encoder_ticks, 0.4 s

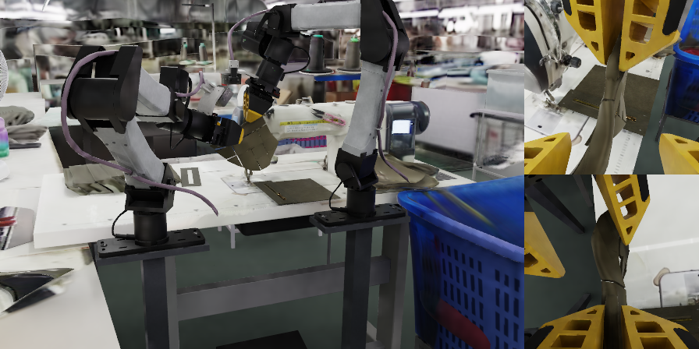R joints 30 78 76 -73 -21 -51, 205 -41 221, 4 44 -90, 100 -10 0, 9. L joints -29 45 21 0 37 15, 189 10 186, 34 -88 -33, -93 -36 -1, 55. Camera -964 352 418, 91 -33 -27, -34 -94 0
2394,2931,2914,1219,1810,1466,9,1715,2563,2286,2050,2473,2224,55

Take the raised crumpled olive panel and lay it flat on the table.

2394,2931,2914,1219,1810,1466,0,1678,2614,2262,2114,2429,2199,55
